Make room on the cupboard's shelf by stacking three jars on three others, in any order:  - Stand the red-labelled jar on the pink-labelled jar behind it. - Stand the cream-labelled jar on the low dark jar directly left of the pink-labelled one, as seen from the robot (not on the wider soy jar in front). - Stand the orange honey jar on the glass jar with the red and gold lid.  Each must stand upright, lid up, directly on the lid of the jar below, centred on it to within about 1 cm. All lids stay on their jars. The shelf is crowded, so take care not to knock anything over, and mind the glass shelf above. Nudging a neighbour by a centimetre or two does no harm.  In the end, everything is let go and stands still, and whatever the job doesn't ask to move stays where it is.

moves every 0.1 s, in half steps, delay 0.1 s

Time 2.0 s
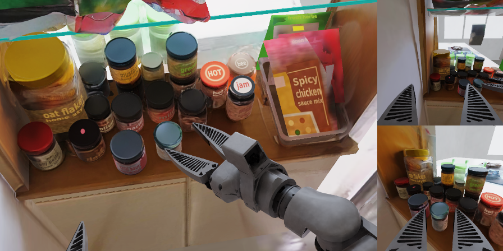C562 R495704348434542563569499573065e584665217 L444671293479535591598500522119e472600140

R488520508
R478540516
R477548524
R476546528
R479538524
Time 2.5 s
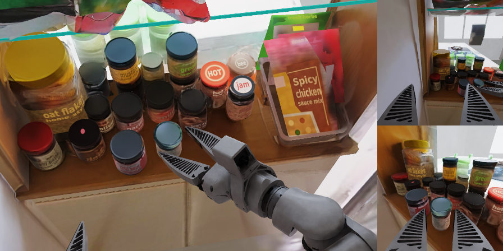C562 R490714351434542562568499573065e582666221 L444671293479535591598500522119e472600140

R481528523
R486516520
R489506516
R492500511502500500460
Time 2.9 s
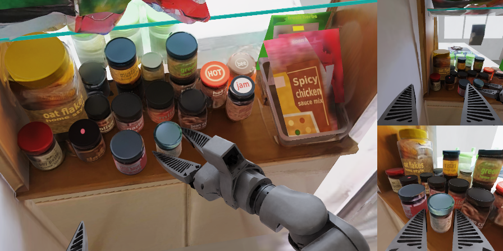C562 R487719354434542562568499573065e579667224 L444671293479535591598500522119e472600140

R497496505500500500460
R499496504500500500460
R500498502500500500460
R500498502500500502460
